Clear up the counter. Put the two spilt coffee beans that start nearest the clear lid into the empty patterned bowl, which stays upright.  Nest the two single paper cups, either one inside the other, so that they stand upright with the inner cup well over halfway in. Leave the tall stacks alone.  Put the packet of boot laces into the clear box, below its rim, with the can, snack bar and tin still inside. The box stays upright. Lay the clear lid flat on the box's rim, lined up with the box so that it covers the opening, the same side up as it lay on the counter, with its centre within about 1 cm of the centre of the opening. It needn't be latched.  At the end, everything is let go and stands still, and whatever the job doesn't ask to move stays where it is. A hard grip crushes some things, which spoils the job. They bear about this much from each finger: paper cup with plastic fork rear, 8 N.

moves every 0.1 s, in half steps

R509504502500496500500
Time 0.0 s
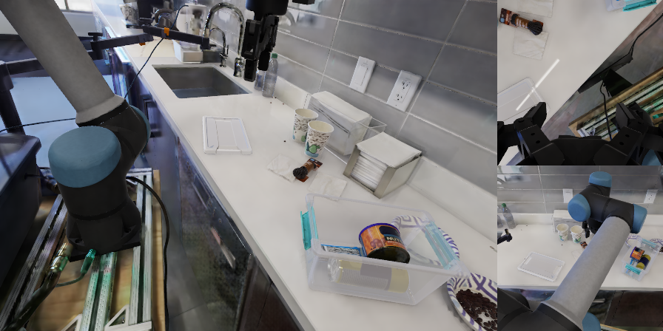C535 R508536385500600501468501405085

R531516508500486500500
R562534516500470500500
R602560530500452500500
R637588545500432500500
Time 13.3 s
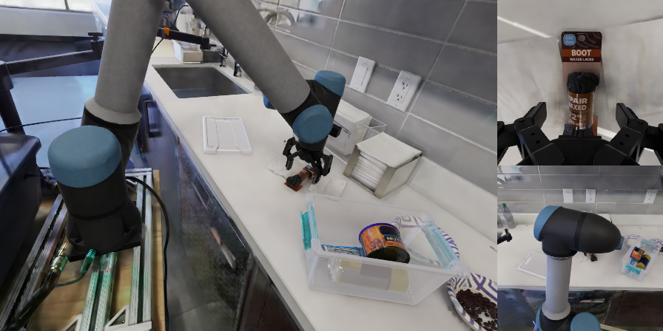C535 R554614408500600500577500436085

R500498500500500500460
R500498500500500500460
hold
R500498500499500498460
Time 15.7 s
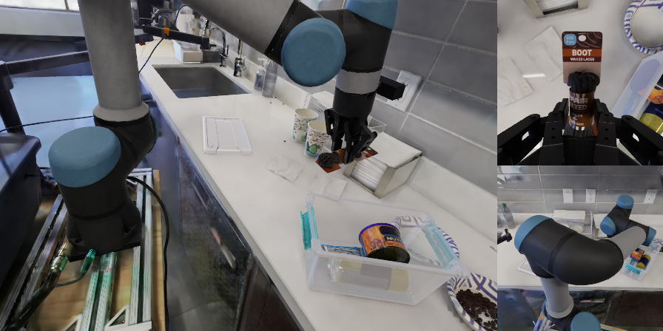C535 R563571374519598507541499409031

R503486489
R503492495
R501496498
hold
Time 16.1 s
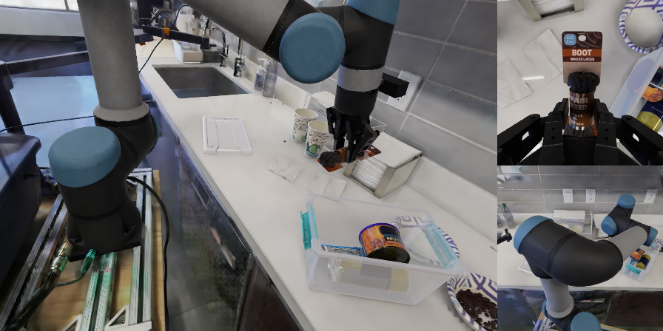C535 R563570373520598507540499408031

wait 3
R510502476500502500490
R533508416502508499490
R555514338503514497490
R568522265505520495490
R556522296505516495490
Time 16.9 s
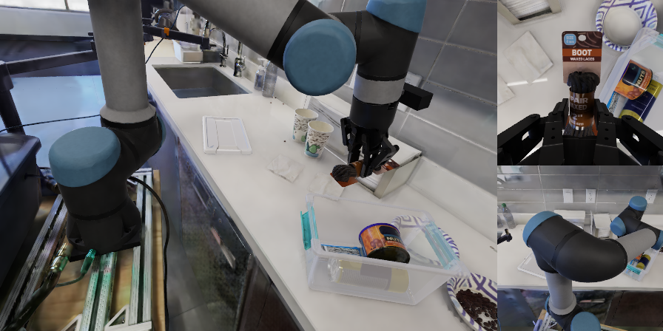C535 R569571358522597507535499406031

R545524280504518493490
R530522315503514495490
R519516364503510495490
R511512412501506498490
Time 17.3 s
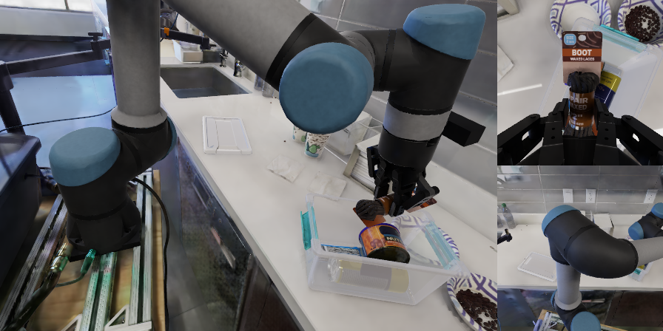C535 R573572335525597507529500404031

R506510453
R502508477
R501508489
R501506496
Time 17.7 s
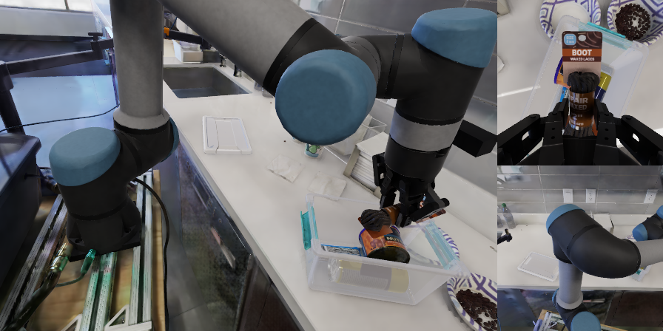C535 R574573331526596507528500404031

R499506498
R500504500
hold
hold
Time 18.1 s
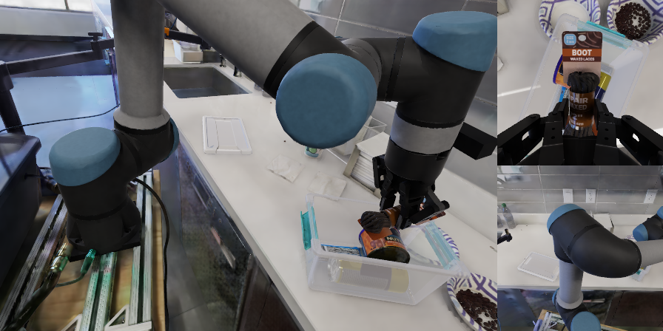C535 R574574330525596507528500404031

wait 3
R502524499
R503580497
R499634496500496500490
R495648497
R493620498
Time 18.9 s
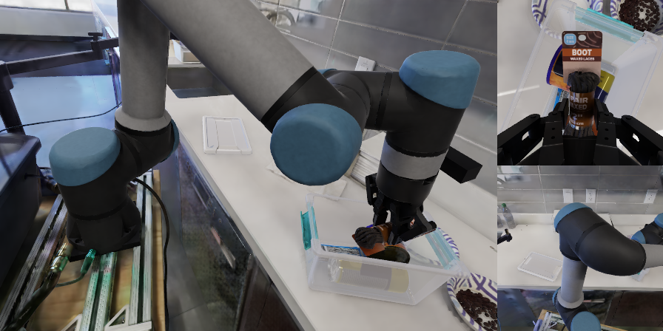C535 R574586330525596507529500404031

R494580500
R494546500
R496524501
R496512501
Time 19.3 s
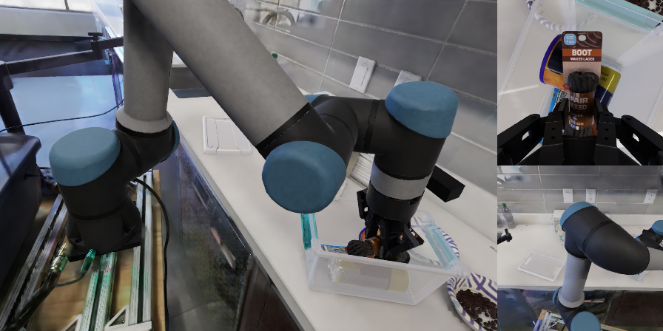C535 R574593330525596507530500405031

R498508501
R498504501
hold
hold
